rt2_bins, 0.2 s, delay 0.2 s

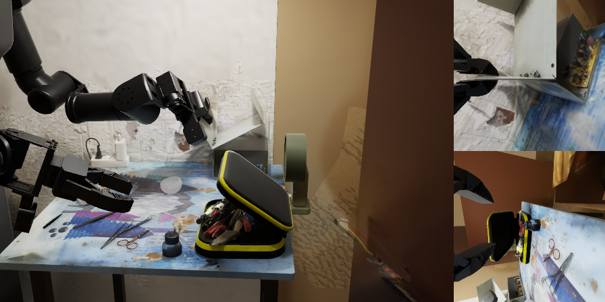R 374 -138 136, 89 17 -42, -19 98 1, 75. L 503 378 150, 33 79 -51, -88 7 -46, 3. Camera 543 -989 515, 1 95 -32, 100 -2 0

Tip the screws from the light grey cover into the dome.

0 128 128 128 128 128 128 52 112 102 126 125 127 112 255
